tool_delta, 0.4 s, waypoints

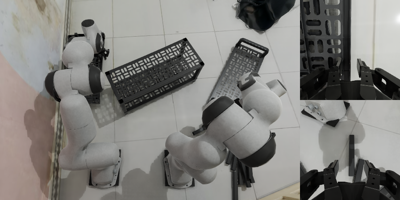R 429 1030 275, -52 82 -24, -43 0 90, 50. L -329 1122 730, 0 100 -2, 100 0 2, 30. Camera 1190, 1 94 35, 100 -1 0

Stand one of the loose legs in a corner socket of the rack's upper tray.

R500500500500500500500 L500500505500500500497
